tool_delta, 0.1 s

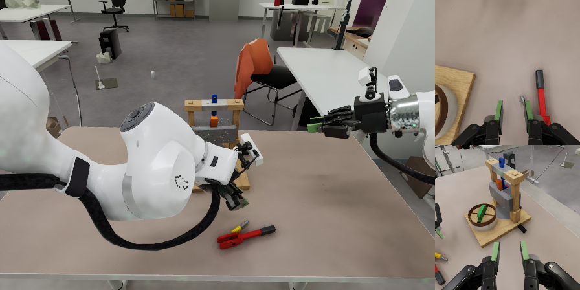R 271 342 547, -80 44 42, 46 0 89, 28. L 70 468 395, 56 80 21, 34 1 -94, 33. Camera 563, 2 61 79, 100 -3 0

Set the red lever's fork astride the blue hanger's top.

R500500500500500500499 L509517515498497500501
